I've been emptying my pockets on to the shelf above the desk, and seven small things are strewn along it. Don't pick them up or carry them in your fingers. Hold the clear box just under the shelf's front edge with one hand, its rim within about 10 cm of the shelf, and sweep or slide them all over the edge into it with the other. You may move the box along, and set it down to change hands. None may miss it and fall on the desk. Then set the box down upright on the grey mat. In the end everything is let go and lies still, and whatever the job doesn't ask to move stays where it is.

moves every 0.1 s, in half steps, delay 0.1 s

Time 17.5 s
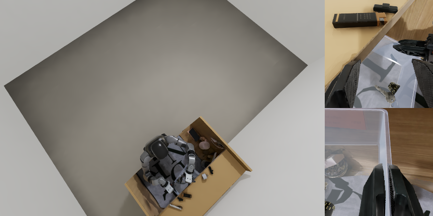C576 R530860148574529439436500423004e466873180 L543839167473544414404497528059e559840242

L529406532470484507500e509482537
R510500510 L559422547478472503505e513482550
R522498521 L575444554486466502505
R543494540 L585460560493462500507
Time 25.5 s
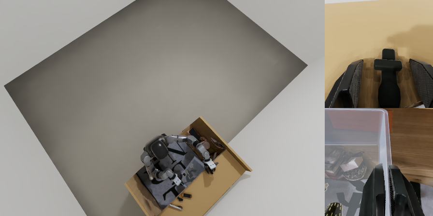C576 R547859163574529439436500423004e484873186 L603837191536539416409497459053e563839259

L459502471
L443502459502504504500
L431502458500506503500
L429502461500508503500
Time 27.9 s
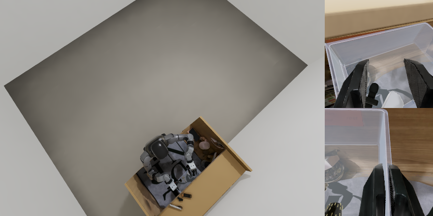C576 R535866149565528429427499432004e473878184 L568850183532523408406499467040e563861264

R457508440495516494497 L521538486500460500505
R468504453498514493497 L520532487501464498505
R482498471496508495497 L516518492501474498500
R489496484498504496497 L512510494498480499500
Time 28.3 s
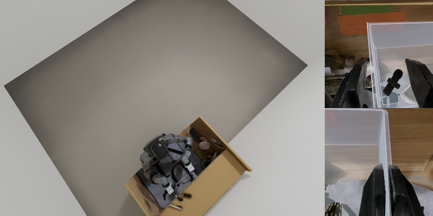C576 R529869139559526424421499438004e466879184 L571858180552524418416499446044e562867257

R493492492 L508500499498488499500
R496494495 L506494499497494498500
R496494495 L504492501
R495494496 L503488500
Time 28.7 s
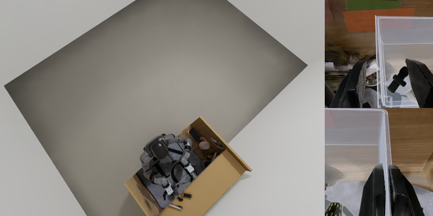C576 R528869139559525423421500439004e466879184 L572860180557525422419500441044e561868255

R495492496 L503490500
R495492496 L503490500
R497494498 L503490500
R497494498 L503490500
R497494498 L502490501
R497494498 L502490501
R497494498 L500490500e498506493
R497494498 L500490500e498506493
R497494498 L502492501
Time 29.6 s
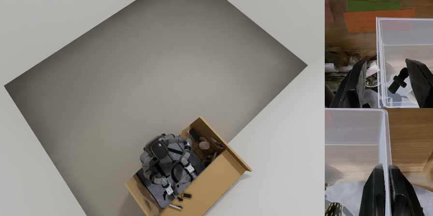C576 R528869138559525423421500439004e466879184 L572859179557524422419500441044e561868254

R498496499 L505494504
L503496502
L502496501
L502496501
L502496501
L502496501
L502496501
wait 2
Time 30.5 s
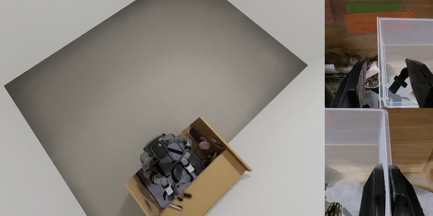C576 R528869138559524423421500439004e465879184 L572858180558523422419500441044e560869254

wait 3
L506512495500500500495
L512524487502500501495
L520536480502500501488
L524544475502500501490
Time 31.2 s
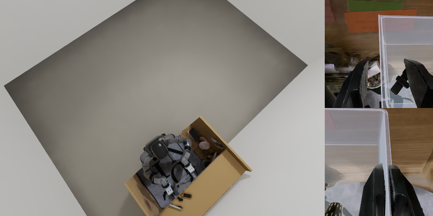C576 R528868138559524423421500439004e465879184 L573860179558523422420500440040e560870254

L524542478502500501489
L521536478502500501493
L513518490500500500471
L504504495500500500474
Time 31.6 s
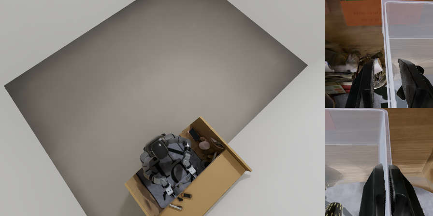C576 R528868138559524423421500439004e465879184 L577868175558525422420500440020e559872254

L498494499500500500487
L503492502501498498494
L502494501500500500494
L502496501500500500494
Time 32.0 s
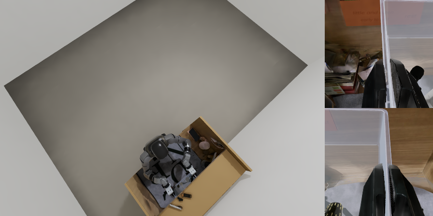C576 R528868138559524423421501439004e466879184 L577868175558525422420500440007e559872253

L502496501
L502496501
L502496501
L502496501
L502496501
L502496501
R497502498499502502522 L502496501
R498502499499502502522 L502496501
R497504498500502503515 L500494500
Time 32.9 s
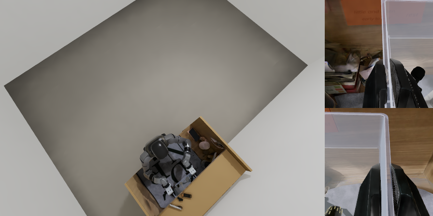C576 R528867138559523423421501439016e466879184 L578868175558526423420501440006e559872253

R500510500 L500490500
R500510500 L498490499
R499512502 L498492499
R499512502 L498490499
R494502511502498507500 L500490497
R488492519502498507500 L500490497
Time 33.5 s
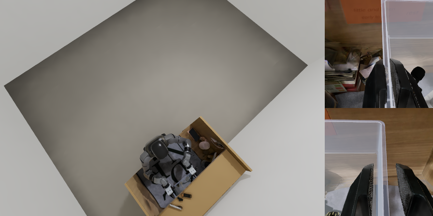C576 R528866138559522422420502440024e466879183 L578869175558527423420502440006e559872254

R484474528501494506508 L498490499
R480462533502492504508 L498490499
R485436529497474500500 L498490499
R490418523494456498500 L500490497
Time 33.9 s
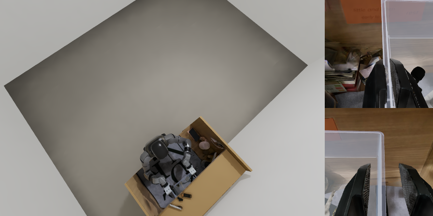C576 R525860141560521422420502439031e466877182 L578869175558527423420502440006e559872254

R502412524496444502500 L493482502497506500495
R514416531502438507500 L488474506499512502495
R529434542510436517515 L475458513502526501495
R533452543515440526515e488384483 L465448516504534505495
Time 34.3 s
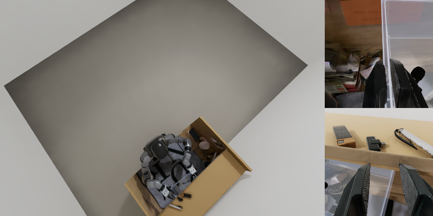C576 R526838146582513445445498417035e463861175 L577866176555527421418502443006e560870255

R550474540519444532520e502386497 L465454513504532505495
R555486529520450533513 L468464509502526507495
R553516503516472525507 L481480506500516503495
R540530480512492517500 L493488502499508502495
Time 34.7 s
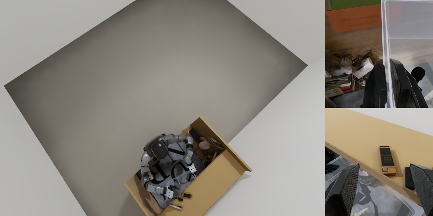C576 R535826156594525478478497402057e464842174 L572860179541530414410501457006e562865259

R524538478510502510500 L496492499
R510522490506502505500 Le498508493
R501514496505502504500 Le498508493
R500514497506500505500
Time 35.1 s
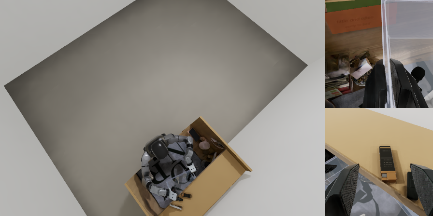C576 R539828153593530480479499402058e467839175 L571859179538530413408501460006e562864259

R501514498506500505500 L504500501
R500514497505500504500 L504500501
R500514497504500505500 L504500501
R498514499504500505500
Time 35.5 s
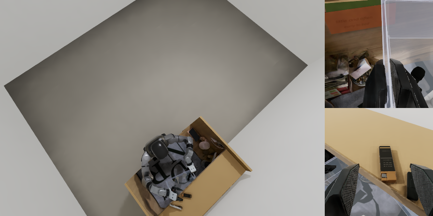C576 R539828153593530480479499402058e467839175 L571859179538530412408500461006e562865258

R498514496504502505500
R497514498505502504500
R497514498506502505500
R498514499506500505500
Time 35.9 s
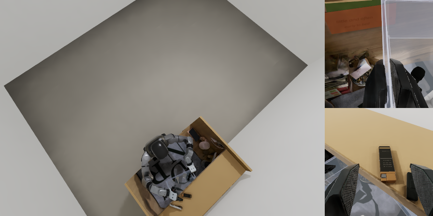C576 R539828153593529479479498402058e467839175 L571859179538530413408500460006e562865258

R498516499506500505500
R498514499506500505500
R498514499505500504500
R498514499506500505500
R498514499505500504500
R498514499505500504500
R498514499505500504500
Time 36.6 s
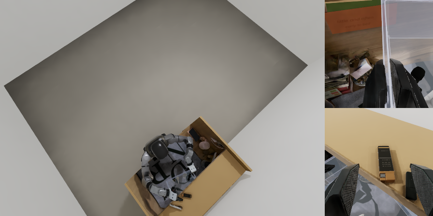C576 R539829153593530479479498402058e467839175 L571859179538530413408500460006e562865259

R498512499505500504500
R498512499506500505500
R498512499505500504500
R498512499505500504500
R500510500
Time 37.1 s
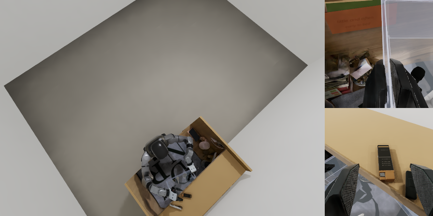C576 R539829152593530479478499402058e467839175 L571859179538530413408500460006e562865259

R500510500
R500510500
R514516495505502504500
R528522493505504504500
R554528485505508504500
R570524477505512504500
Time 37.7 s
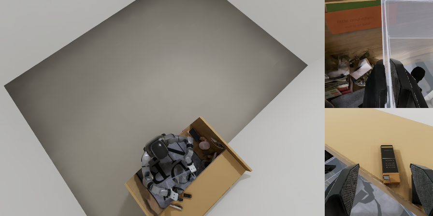C576 R543831153593531480479501402058e470839175 L571859179538530413408500460006e562865259

R569532475505512506500
R561540473506514509500
R531548479506510512500 Le497508490
R510546487505506514500 Le496510489
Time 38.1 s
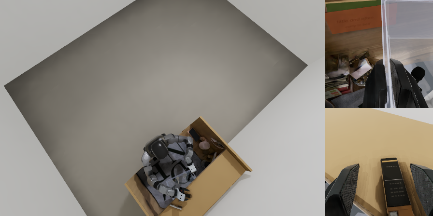C576 R555835150591534476474503404058e479839178 L571859179538530412408500460006e562865258

R495544494505502514500
R496546499506502515500 L506500502
R496532515503496512500 L502502501
R495524526504492511500
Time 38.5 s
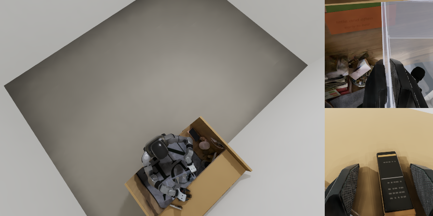C576 R555839149589537474472502404058e480839178 L571858179538530412408499460006e562867257

R494524551504482511500
R492524567507478510500
R492522577506474509500
R492520584506470509500
